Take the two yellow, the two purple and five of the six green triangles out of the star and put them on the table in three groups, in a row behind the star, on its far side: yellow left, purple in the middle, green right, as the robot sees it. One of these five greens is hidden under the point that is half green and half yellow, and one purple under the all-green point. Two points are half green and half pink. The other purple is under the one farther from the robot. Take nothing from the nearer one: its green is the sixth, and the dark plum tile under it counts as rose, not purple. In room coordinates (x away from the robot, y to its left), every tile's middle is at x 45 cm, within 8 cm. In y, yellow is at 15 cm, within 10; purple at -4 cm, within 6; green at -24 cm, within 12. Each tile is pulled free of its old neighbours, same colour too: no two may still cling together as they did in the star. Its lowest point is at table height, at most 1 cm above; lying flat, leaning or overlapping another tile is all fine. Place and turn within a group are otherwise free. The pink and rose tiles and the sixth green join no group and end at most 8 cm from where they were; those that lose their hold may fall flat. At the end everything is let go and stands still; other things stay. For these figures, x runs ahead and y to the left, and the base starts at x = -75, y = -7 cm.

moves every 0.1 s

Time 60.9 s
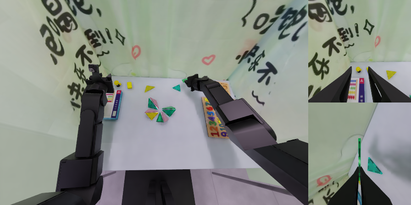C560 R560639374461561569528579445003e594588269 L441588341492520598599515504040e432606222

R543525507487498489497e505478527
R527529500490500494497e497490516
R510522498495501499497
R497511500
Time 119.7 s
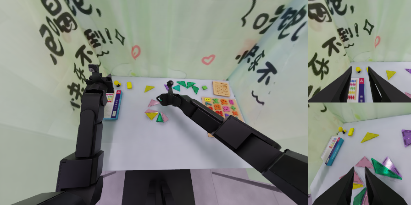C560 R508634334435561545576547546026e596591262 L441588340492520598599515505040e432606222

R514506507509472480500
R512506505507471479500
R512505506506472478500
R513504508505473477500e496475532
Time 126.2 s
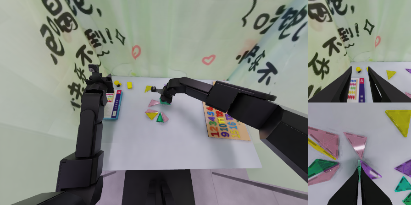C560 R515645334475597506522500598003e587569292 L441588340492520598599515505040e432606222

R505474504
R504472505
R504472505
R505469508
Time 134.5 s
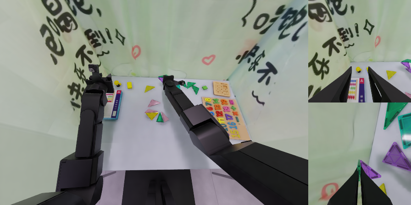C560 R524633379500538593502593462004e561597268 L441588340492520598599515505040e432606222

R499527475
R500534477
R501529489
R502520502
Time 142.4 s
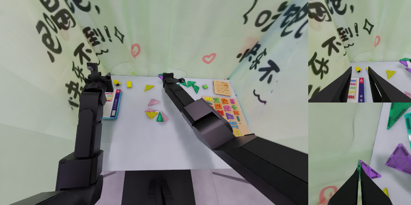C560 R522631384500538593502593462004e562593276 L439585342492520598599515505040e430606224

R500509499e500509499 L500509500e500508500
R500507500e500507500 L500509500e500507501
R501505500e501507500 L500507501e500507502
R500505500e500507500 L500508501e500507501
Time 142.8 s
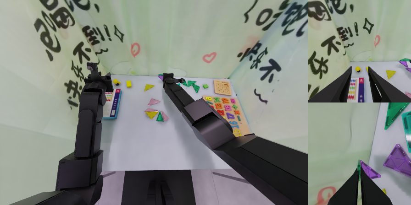C561 R519635377500538592502592462004e558596269 L436588335492519598599515505040e427609217

R500505500e500507500 L500509500e500507501
R501505500e501507500 L500507500e500507501
R499504501e500507500 L500508501e500507501
R500504501e500507500 L500508501e500507501
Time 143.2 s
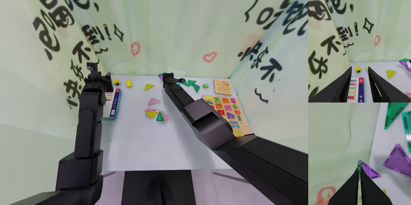C561 R519635377500538592502592462004e558596269 L436588335492519598599515505040e427609217

R500505500e501507500 L500507501e500507502
R499505500e500507500 L500508500e500507501
R500505500e500507500 L500509500e500507501
R501506500e501507500 L500507501e500507502
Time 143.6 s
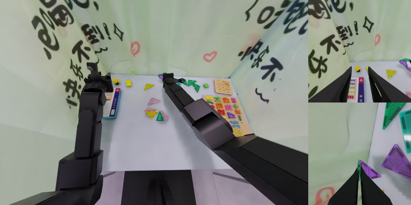C560 R523632385499538592503592462004e563593277 L440586342492519598599515505040e432606224

R499505500e500507500 L500508501e500507501
R500504500e500506500 L500508500e500506501
R502504500e501505499 L500505500e500505501
R501502500e501505500 L500505500e500505502
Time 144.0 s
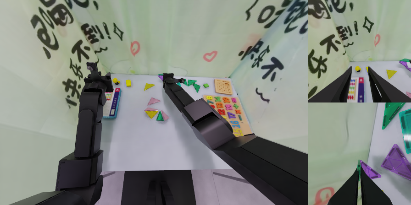C560 R523632385499538592503592462004e563593277 L440586342492519598599515505040e432606224

R501503500e502505500 L500505500e500505502
Re500504500 L500505501e500504501
L500504501
L500503501
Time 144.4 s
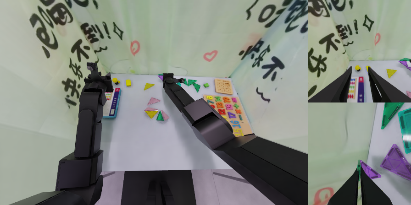C560 R523632385499538592503592462004e563594276 L440586342491520598599515505040e432606224

L500503500
L500504500
L500503500
L500503501
L500503501
L500503500
L500504500
L500503500
L500503501
L500503501
L500503500
L500504500
L500503500
L500503501
L500503501
L500503500
L500504500
L500503500
L500503501
L500503501
L500503500
L500504500
L500503500
R495505477 L500503501
R491509455 L500503501
R490514461 L500503500
R498516483 L500504500
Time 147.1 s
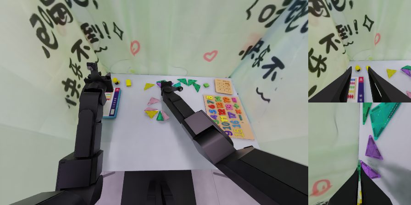C560 R519637372499539592501592461004e564600266 L440586342492520598599515505040e432606224

R504508505 L500503500
R504513507 L500503501
R501517505 L500503501
R501523503497499499497 L500504500
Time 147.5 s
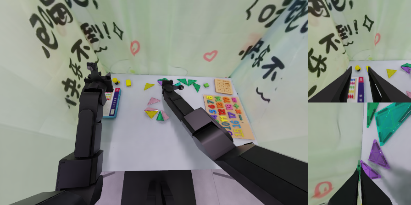C560 R521637376499535594501594465004e564598269 L440586342491520598599515505040e432606224

R499524502497499499497 L500504500
R499527500496500499497 L500503500
R499529498494500498497 L500503501
R500531497493500498497 L500503501
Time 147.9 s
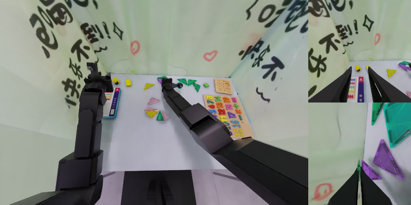C560 R520637381498532595501595468003e561595274 L440586342491520598599515505040e432606224

R501530494493500498497 L500503500
R501530491493500498497 L500504500
R502530487493500498497 L500503500
R502530486493500498497e501501500 L500503501
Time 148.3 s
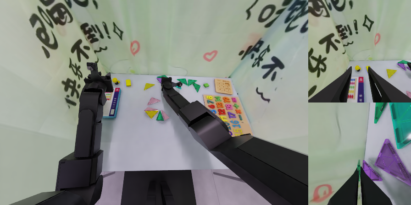C560 R520637383498531595501595469003e560593277 L440586342491520598599515505040e432606224

R502530485493500498497e502501499 L500503501
R502529486493499497497 L500503500
R504530485493500497497 L500504500
R505529485493500498497 L500503500
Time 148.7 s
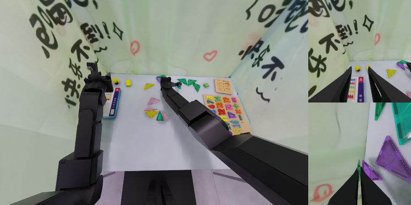C560 R519637383498531595500595469003e559593278 L440586342491520598599515505040e432606224

R505529485493500498497 L500503501
R505530485493500498497 L500503501
R505529485493500498497 L500504500
R505529485493500498497 L500504500
R505529485493500498497 L500503500
R505529485493500497497 L500503501
R505529485493500497497 L500503501
R505529485493500498497 L500503500
R504529485493500498497 L500504500
R505529485493500498497 L500503500
R505529485493500498497 L500503501
R505529485493500497497 L500503501
R505529485493500497497 L500503500
R505529485493500498497 L500504500
R504529485493500498497 L500503500
R505529485493500498497 L500503501
R505529485493500498497 L500503501
R505529485493500497497 L500503500
R505529485493500497497 L500504500
R505529485493500498497 L500503500
R504529485493499498497 L500503501
R505532485493500498497 L500503501
R505534484493500498497 L500503500
R505537483492500497497 L500504500
R506539482492500497497 L500503500
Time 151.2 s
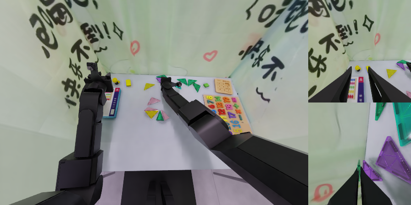C560 R519637384497530595500595470003e559592279 L440586342491520598599515505040e432606224

R506542481492500497497 L500503501
R506544480491501497497 L500503501
R506544479490501496497 L500504500
R505543478489500497497 L500504500
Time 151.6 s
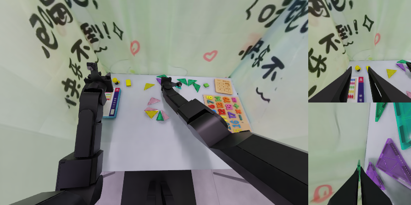C560 R520638385498529596500596471003e559591280 L440586342491520598599515505040e432606224

R504542477490500497497 L500503500
R499516489497500500497 L500503501
R499517489496499499497 L500503501
R499517489496499499497 L500503500
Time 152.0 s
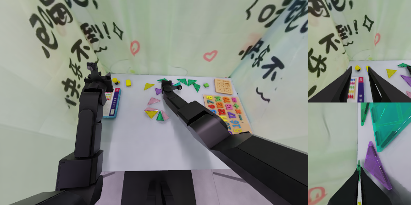C560 R521644382499534594502594466004e559592278 L440586342491520598599515505040e432606224

R499517489496500499497 L500504500
R499517489496500499497 L500503500
R499517490496499499497 L500503501
R498517489496499499497 L500503501
R499517489496500499497 L500503500
R499517489496499499497 L500504500
R498517489496499499497 L500503500
R499517490496500499497 L500503501
R499517489496499499497 L500503501
R499517489496499499497 L500504500
R499517489496500499497 L500504500
R499517489496499499497 L500503500
R498517489496499499497 L500503501
R499517490496500499497 L500503501
R499517490496500499497 L500503500
R499517489496499499497 L500504500
R499517489496499499497 L500503500
R499517490496500499497 L500503501
R499517490496499499497 L500503501
R499517489496499499497 L500503500
R499517489496500499497 L500504500
R499504489496500499497 L500503500
R499492489496499499497 L500503501
R497474491 L500503501
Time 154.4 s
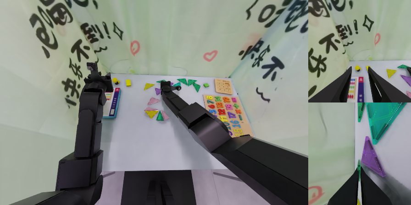C560 R519645379499539592503592461004e560594276 L440586342491520598599515505040e432606224

R503460500 L500503500
R514451502510489492497 L500504500
R523451499515478482497 L500503500
R533471496516474473497 L500503501
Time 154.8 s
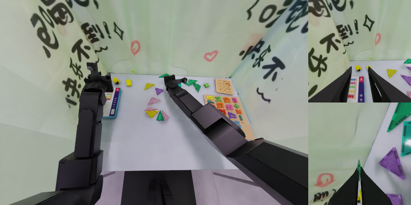C560 R525628379487529595526594475004e575594273 L440586342491520598599515506040e432606224

R527495492514474472497 L500503501
R515506492510474471497 L500503500
R516507494508476470497 L500504500
R522500500508478469497e531477511 L500503500
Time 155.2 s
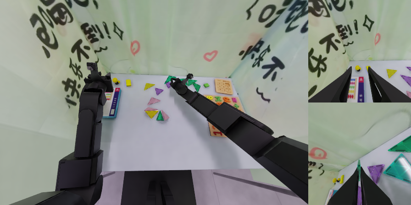C560 R531630374462525589565575506004e592587275 L440586342491520598599515505040e432606224

R525499501507479469497e529476511 L500503501
R522502499505480470497 L500503501
R522503498504480467497 L500503500
R523500499504482466497 L500504500
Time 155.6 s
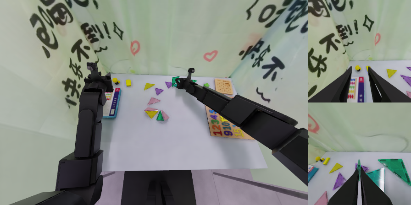C560 R538631373452537580584544531004e601578279 L440586342491520598599515505040e432606224

R523499498505482465497 L500503500
R518498496504482466497 L500503501
R516498496503484466497 L500503501
R516497497503486465497e509480509 L500503500
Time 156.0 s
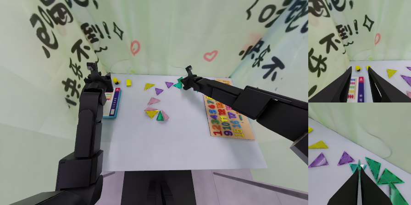C560 R549633372461560570583490555004e607565285 L440586342491520598599515505040e432606224

R516497496503487464497e507482508 L500504500
R515497496503489466497 L500503500
R517497496503489465497 L500503501
R519507496504490464497 L500503501
